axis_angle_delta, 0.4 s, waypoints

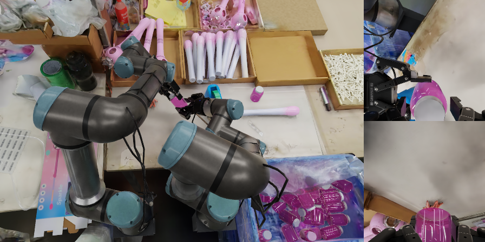R 456 -54 121, 46 61 -65, -80 60 0, 52. L 476 -29 149, -45 -59 -67, 40 54 -74, 69. Camera -120 12 1146, 43 -5 -90, -6 -100 3

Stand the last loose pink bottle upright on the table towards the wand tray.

right gripper: 1.2
left position: -0.1 -0.1 -0.1; rotation: -0.05 0.01 1.00 0.2; gripper: 2.7
